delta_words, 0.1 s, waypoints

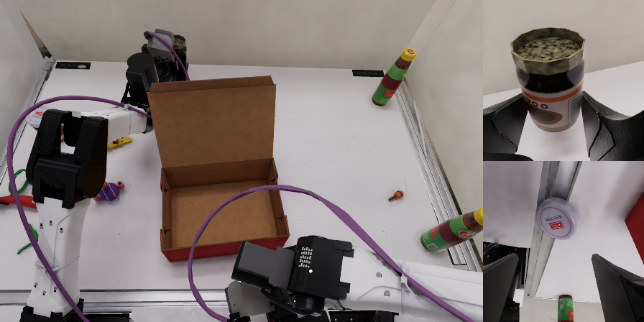R 138 627 79, -1 100 0, -27 0 96, 86. L -164 593 674, 23 3 97, 97 4 -23, 60. Camera 702, 3 86 51, 100 -4 0

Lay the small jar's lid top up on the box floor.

R left 1 up 1 tipaway 0 open 1 L right 13 up 1 away 10 tipaway 2 tipright 1 close 42
